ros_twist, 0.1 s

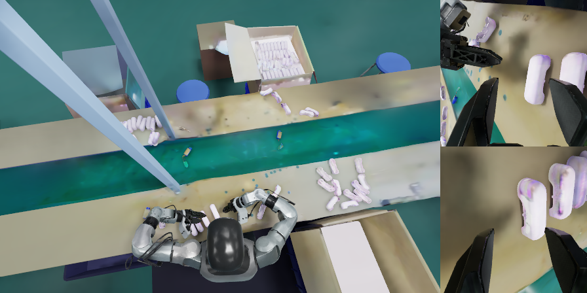R 181 -11 66, -19 55 -82, -21 79 58, 43. L 142 117 112, -7 -85 -53, -37 51 -77, 45. Camera 76 15 1117, 40 0 -92, -4 -100 -2

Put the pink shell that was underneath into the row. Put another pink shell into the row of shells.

right_twist: {linear: {x: -0.002, y: -0.156, z: -0.002}, angular: {x: -0.26, y: -0.07, z: -0.38}}
right_gripper: {position: 0.043}
left_twist: {linear: {x: 0.035, y: -0.062, z: 0.048}, angular: {x: -0.14, y: 0.07, z: -0.03}}
left_gripper: {position: 0.051}
